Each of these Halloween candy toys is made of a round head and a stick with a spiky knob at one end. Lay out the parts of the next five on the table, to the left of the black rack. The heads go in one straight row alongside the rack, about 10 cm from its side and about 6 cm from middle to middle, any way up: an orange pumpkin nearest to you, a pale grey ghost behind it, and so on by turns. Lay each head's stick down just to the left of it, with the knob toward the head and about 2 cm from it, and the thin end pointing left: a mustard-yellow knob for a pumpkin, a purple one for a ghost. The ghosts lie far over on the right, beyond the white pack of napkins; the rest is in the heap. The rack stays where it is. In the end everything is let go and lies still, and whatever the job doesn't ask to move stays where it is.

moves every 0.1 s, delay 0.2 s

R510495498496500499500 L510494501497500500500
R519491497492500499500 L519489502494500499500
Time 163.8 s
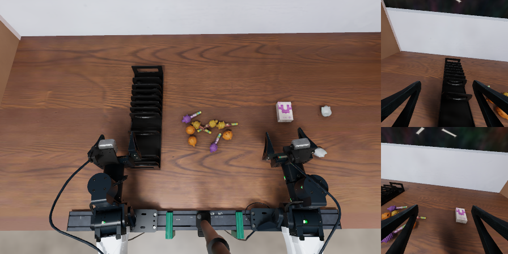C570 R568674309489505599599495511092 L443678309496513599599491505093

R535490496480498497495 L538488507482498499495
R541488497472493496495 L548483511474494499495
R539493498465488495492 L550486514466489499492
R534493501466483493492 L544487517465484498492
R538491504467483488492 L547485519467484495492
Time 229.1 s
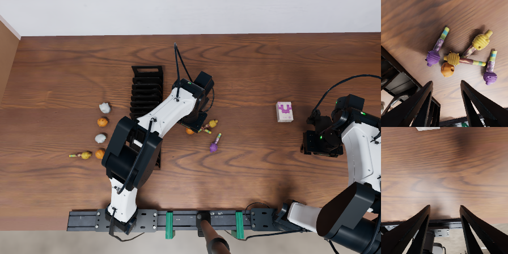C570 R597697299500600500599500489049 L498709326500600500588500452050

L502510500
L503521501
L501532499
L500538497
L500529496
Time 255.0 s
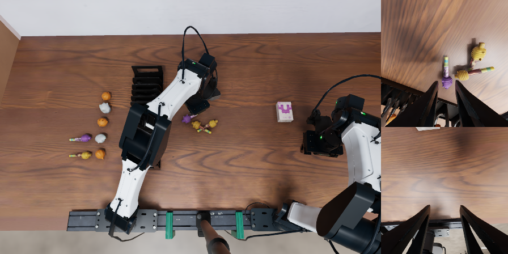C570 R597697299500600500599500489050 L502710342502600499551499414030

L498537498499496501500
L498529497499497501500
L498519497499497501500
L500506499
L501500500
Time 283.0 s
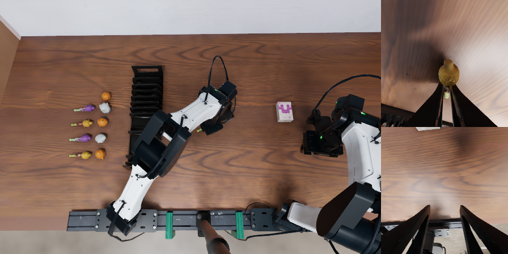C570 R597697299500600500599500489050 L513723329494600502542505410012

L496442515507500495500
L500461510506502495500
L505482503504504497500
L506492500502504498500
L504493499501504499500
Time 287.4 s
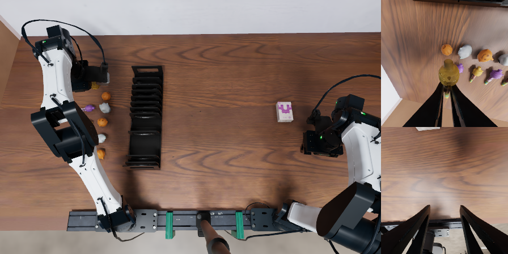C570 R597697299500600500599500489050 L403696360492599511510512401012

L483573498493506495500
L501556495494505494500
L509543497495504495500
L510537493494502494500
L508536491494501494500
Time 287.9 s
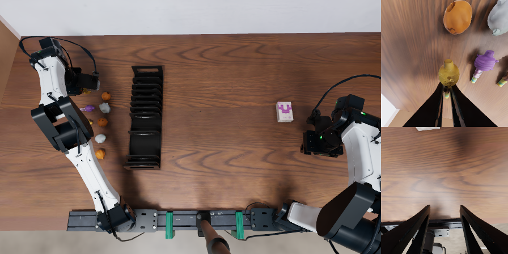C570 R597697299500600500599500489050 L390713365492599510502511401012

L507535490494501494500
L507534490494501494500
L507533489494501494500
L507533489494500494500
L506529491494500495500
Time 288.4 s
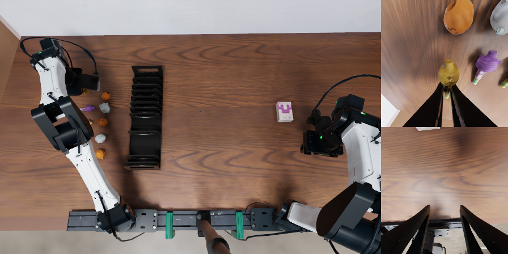C570 R597697299500600500599500489050 L390714365493599511501511401012

L503518494497500497500
L501505498
L500498500
L500496501
L500496501
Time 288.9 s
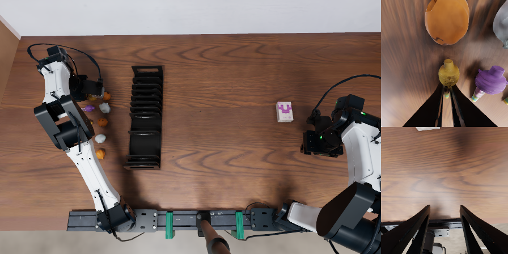C570 R597697299500600500599500489050 L392723362498600505501505400012

L500496501
L500496501
L500496501
L500497501
L500497501
L500496501
L500497501
L499497501500500500519
L499497501500500500519
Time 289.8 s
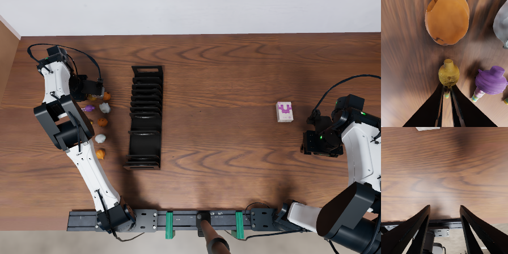C570 R597697299500600500599500489050 L392723362498600505501505400012

L499497501500500501511
L498497502
L498497501
L498497501
L496483504503500502500
L495470507504500503500
L496461506504500503500
L497455505505500503500
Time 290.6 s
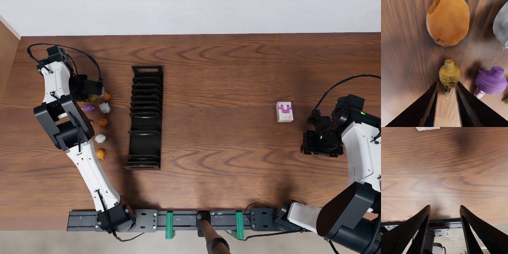C570 R597697299500600500599500489050 L393722362498600505501505400030

L495451480501494501500
L492447458498489499500
L482451438498480498500
L469460428500472499500
L466474421498470498500
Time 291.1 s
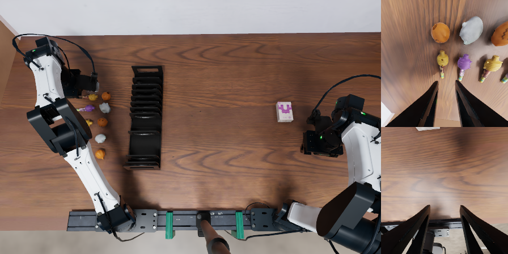C570 R597697299500600500599500489050 L393705356498600505504505400030

L470484420497471498500
L479498437496479497500
L486508453495485497500
L494511475496492498500
L498510486497495499500
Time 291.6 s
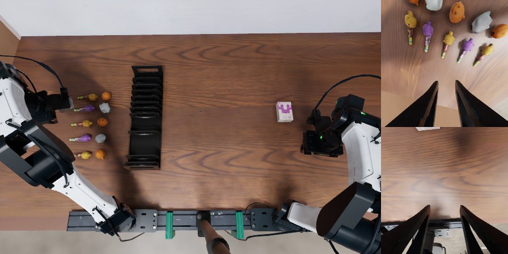C570 R597697299500600500599500489050 L381694327500600502536502407030

L499505493499497500500
L499503494499497500500
L499503494499497500500
L498503494499497501500
L498502495499497501500
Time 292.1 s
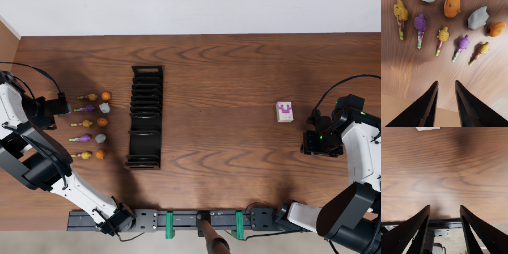C570 R597697299500600500599500489050 L380696323502600500539500408030

L498500496
L498499497
L499499498
hold
hold
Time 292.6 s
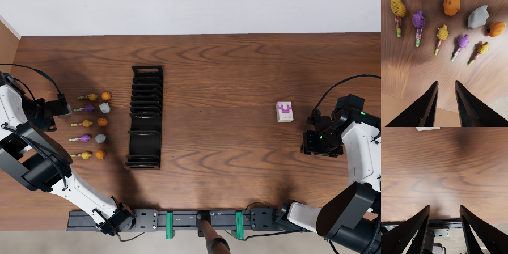C570 R597697299500600500599500489050 L380697322501600500541499409030

hold
hold
hold
hold
hold
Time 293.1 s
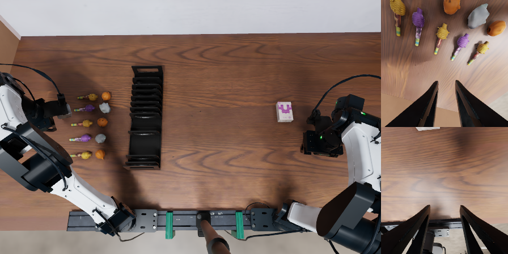C570 R597697299500600500599500489050 L380697322501600499542499409030

hold
hold
hold
hold
hold
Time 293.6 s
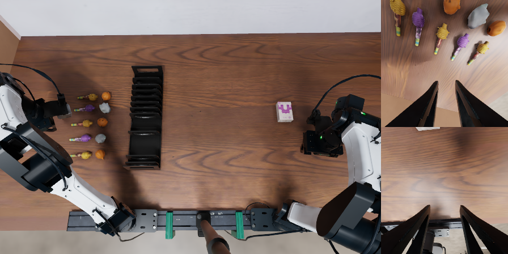C570 R597697299500600500599500489050 L380697322501600499542499409030

hold
hold
hold
hold
hold
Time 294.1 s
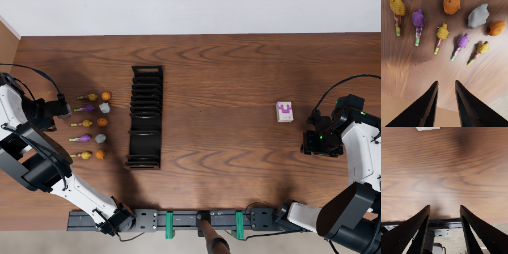C570 R597697299500600500599500489050 L380697322501600499542499409030

done
